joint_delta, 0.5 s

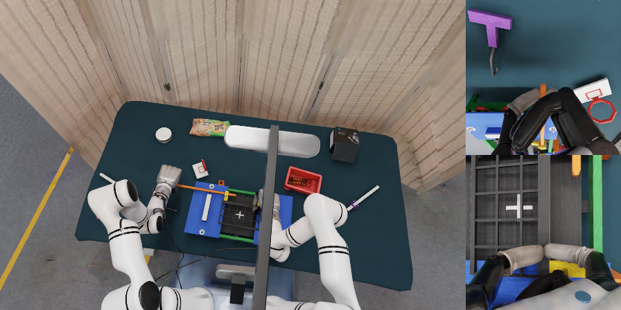R joints 92 -92 4 -108 18 79 -19, 376 -46 84, -6 38 -92, 99 -6 -10, 0, tips 15 98 106, 5 108 145, -8 77 94, -25 82 78, -43 75 77. L joints -70 -75 20 -101 17 66 28, 436 284 81, -2 -32 -95, 100 -6 0, 7, tips 15 97 109, 43 107 137, 34 76 79, 51 74 70, 61 80 51. Camera 14 26 1205, 46 3 -89, 10 -99 2

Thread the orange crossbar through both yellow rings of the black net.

R500500500500500500500499t500500500i500499500 L426441449466380557559493t500500500i500500500
